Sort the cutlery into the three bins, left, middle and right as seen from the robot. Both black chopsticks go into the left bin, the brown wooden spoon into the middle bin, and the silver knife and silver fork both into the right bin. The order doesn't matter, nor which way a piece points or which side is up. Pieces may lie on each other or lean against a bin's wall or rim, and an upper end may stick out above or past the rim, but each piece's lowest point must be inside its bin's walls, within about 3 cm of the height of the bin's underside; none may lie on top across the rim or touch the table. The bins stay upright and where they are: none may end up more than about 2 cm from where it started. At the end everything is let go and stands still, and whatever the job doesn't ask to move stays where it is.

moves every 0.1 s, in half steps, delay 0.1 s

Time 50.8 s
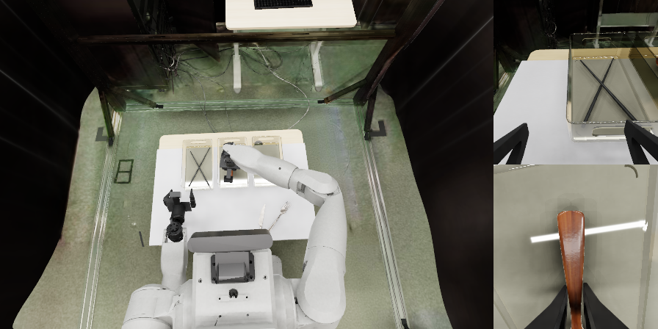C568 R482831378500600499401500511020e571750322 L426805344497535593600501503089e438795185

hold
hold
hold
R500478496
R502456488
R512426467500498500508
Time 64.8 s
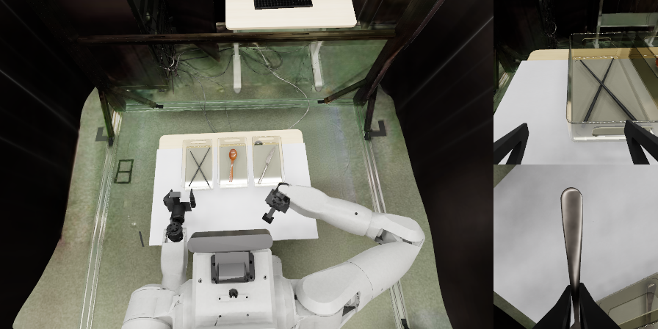C568 R534808331500600499415501552008e630742282 L426805344497535593600501503089e438795185

R473488645502478501493
R473490645502478501493
R469492643502480501493
R470496639501482503493
R473510620501486503493
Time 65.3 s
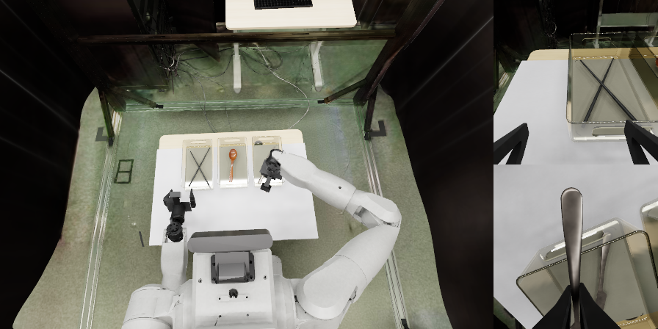C568 R530808362500600499407501536008e617745298 L426805344497535593600501503089e438795185

R475524605502492501493
R481552570
R485576542e459518520
R492584514e471524507
R497580501
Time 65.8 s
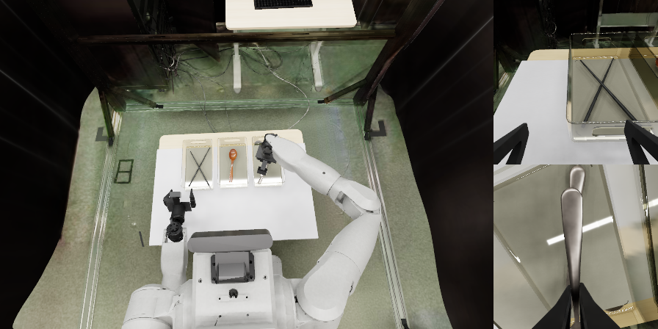C568 R526819382500600500405500532008e604748307 L426805344497535593600501503089e438795185

R496554500
R498538499
R497518501499500502514
R495506502501498503514
R496500500502500501511
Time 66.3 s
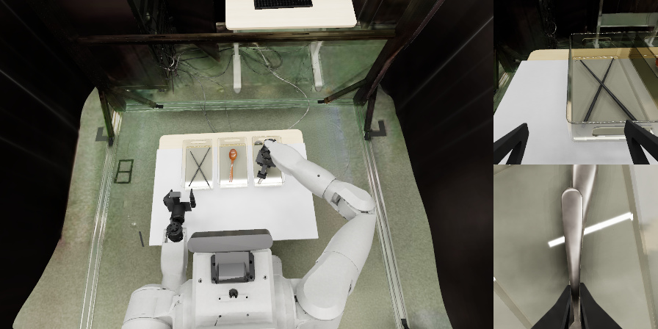C568 R527830381500600499405501532014e601752307 L426805344497535593600501503089e438795185

hold
hold
hold
R500478500
R500456496
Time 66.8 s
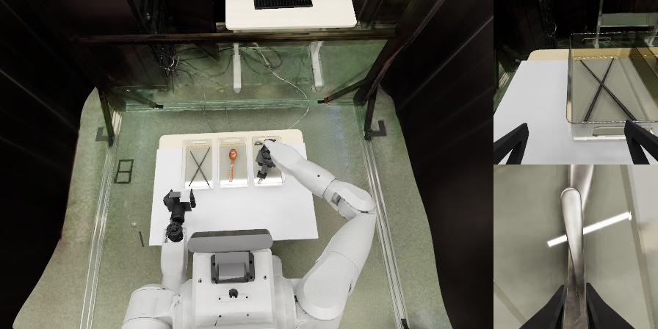C568 R527829382500600500405500532020e602751307 L426805344497535593600501503089e438795185

R499424486499500502530
R504400484502500501530
R507396472502500501518
R506402457
R505438459
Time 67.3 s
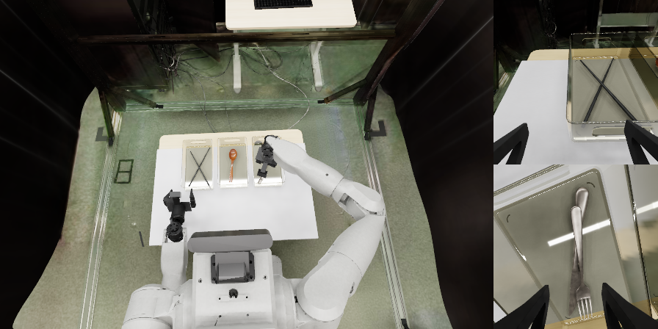C568 R526810376500600500405500532049e608746306 L426805344497535593600501503089e438795185

R506464469
R505486482
R501496494e508486502
Re504488505
hold
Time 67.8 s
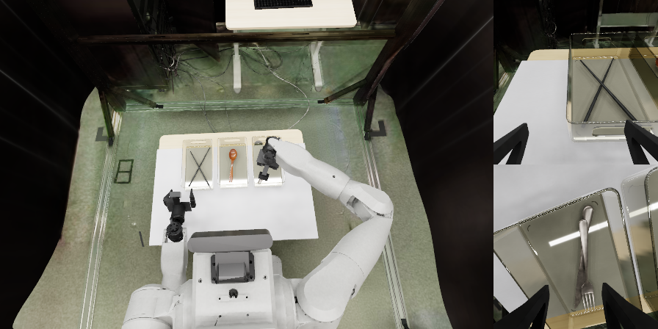C568 R527804370500600499405500531049e612742304 L426805344497535593600501503089e438795185

R501494503
R499496502
hold
hold
hold
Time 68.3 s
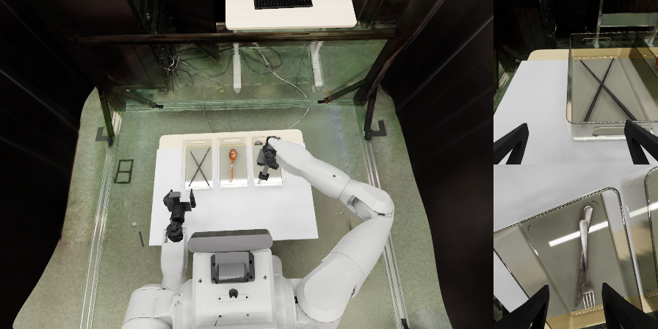C568 R527803371500600500405500531049e612741305 L426805344497535593600501503089e438795185

hold
hold
hold
hold
hold
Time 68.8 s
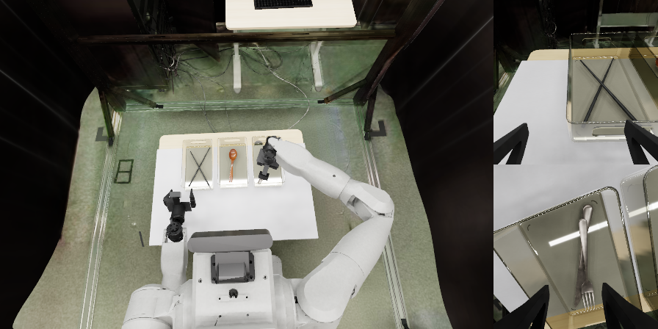C568 R527803371500600500405500532049e612741305 L426805344497535593600501503089e438795185

hold
hold
hold
hold
hold
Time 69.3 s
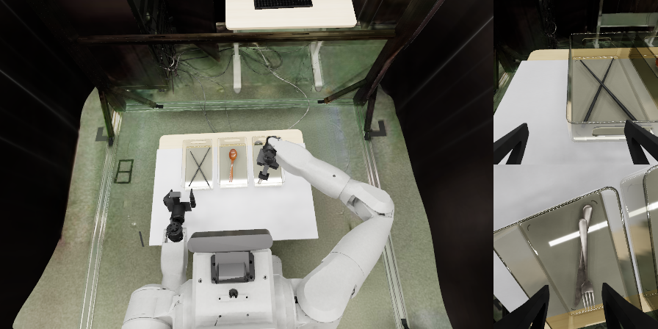C568 R527803371500600500405500532049e612741305 L426805344497535593600501503089e438795185

done
